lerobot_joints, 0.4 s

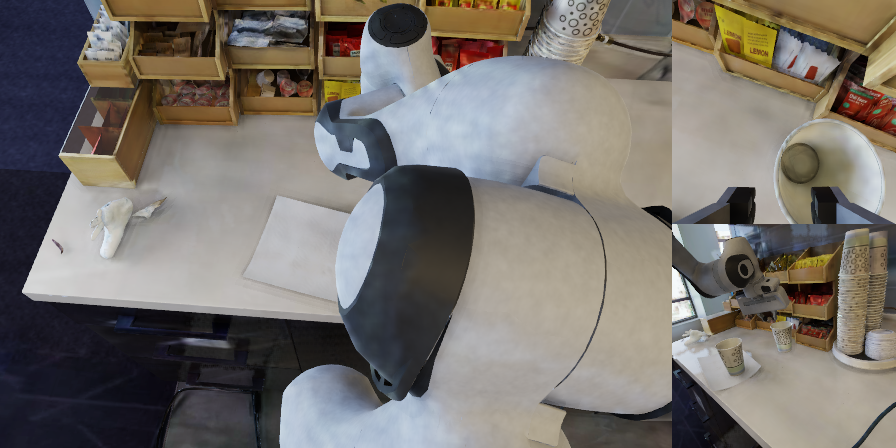R joints -75 17 71 -133 -34 151 45, 565 -30 146, 28 -3 -96, 34 -93 13, 31. Camera -6 4 804, 49 5 -87, 9 -100 0
{"j1.pos": -75.4, "j2.pos": 17.1, "j3.pos": 71.5, "j4.pos": -132.7, "j5.pos": -34.1, "j6.pos": 151.0, "j7.pos": 45.2, "grip.pos": 40}

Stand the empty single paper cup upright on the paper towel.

{"j1.pos": -67.5, "j2.pos": 20.4, "j3.pos": 62.7, "j4.pos": -131.8, "j5.pos": -39.7, "j6.pos": 153.1, "j7.pos": 49.2, "grip.pos": 34}
